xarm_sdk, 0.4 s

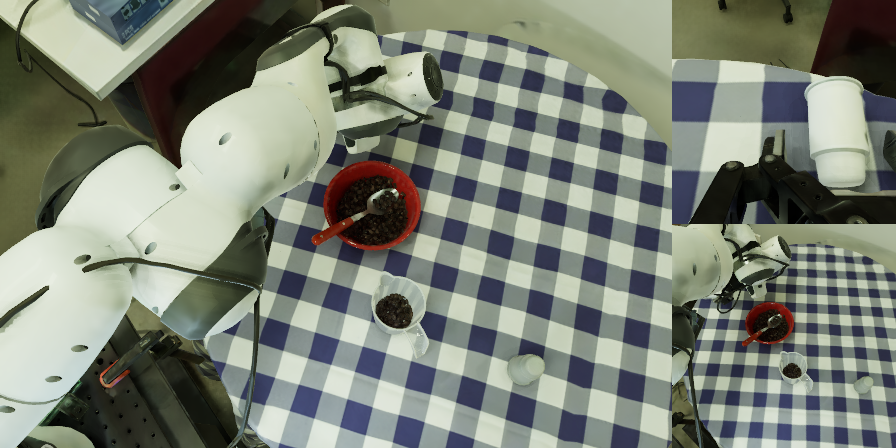R 597 321 21, -46 60 -65, 79 61 1, 73. Camera 346 -188 928, 21 29 -93, 80 -60 0
arm.set_servo_cartesian([596.8, 320.9, 21.3, 179.4, -49.1, 127.8])
arm.set_gripper_position(709)

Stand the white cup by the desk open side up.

arm.set_servo_cartesian([597.5, 320.3, 22.1, 180.0, -48.3, 127.7])
arm.set_gripper_position(712)
